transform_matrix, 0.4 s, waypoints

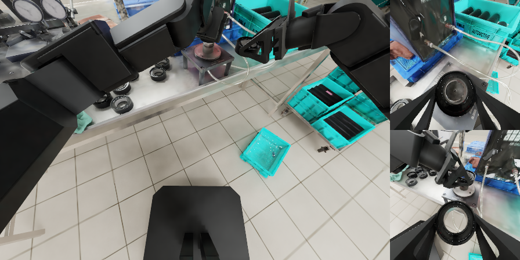R 589 -123 163, 50 70 -51, 81 -59 -1, 67. L 703 -23 145, 71 -35 -61, -43 -90 1, 66. Base. Camera 219 27 343, 49 -1 -87, 1 -100 2
right matrix: 0.302 0.809 0.504 0.589 0.406 -0.587 0.700 -0.123 0.863 -0.007 -0.506 0.163; gripper: 0.067
left matrix: 0.554 -0.433 0.711 0.703 -0.260 -0.902 -0.346 -0.023 0.791 0.007 -0.612 0.145; gripper: 0.066
base: 0.000 0.000 0.000

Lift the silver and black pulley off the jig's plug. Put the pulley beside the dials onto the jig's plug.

right gripper: 0.055
left matrix: 0.551 -0.434 0.713 0.703 -0.257 -0.901 -0.349 -0.023 0.794 0.009 -0.608 0.134; gripper: 0.055
